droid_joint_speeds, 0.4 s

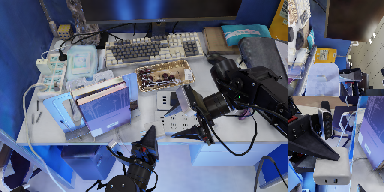R joints 4 82 66 -63 -60 -78, 253 -125 213, -1 88 -48, 100 0 -3, 63. L joints -70 106 38 76 -40 -91, 251 -77 190, 86 -51 6, 2 15 99, 28. Camera 12 -10 718, 56 -10 -82, -19 -98 -1

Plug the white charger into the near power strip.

[0.13, -0.03, -0.13, 0.32, 0.04, 0.25, 0.29, 0.00, 0.00, 0.00, 0.00, 0.00, 0.00, 1.00]
